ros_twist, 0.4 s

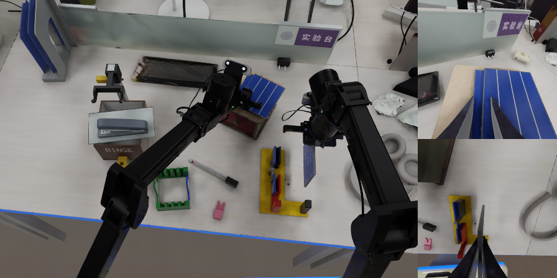R 382 -262 153, 9 -1 -100, -11 -99 0, 5. L 569 -98 127, 71 -50 -49, -49 -86 15, 26. Camera 1 0 953, 44 0 -90, -1 -100 -1

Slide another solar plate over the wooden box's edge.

right_twist: {linear: {x: 0.000, y: 0.000, z: 0.000}, angular: {x: 0.00, y: 0.00, z: 0.00}}
right_gripper: {position: 0.000}
left_twist: {linear: {x: -0.018, y: -0.029, z: 0.000}, angular: {x: -0.01, y: 0.01, z: 0.00}}
left_gripper: {position: 0.025}
